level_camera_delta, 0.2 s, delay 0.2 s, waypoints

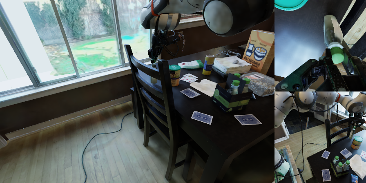R 84 307 837, -17 97 16, -68 0 -73, 25. Camera 485, -4 54 84, 100 7 0

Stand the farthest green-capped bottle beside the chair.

R509520509501501503476
